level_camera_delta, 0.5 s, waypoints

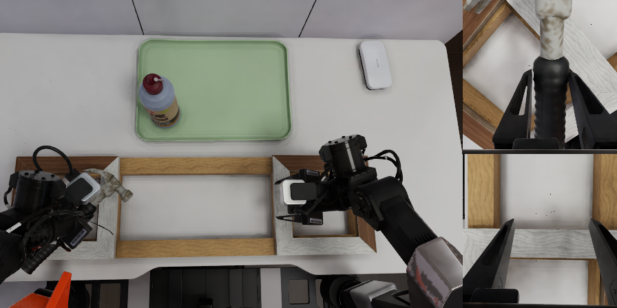R 145 761 71, -64 77 -2, -1 1 100, 66. L -257 774 48, 17 95 26, 73 6 -68, 33. Camera 873, 5 98 22, 100 -6 0

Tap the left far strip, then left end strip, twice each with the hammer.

R500500500500500500499 L579501504499531497467
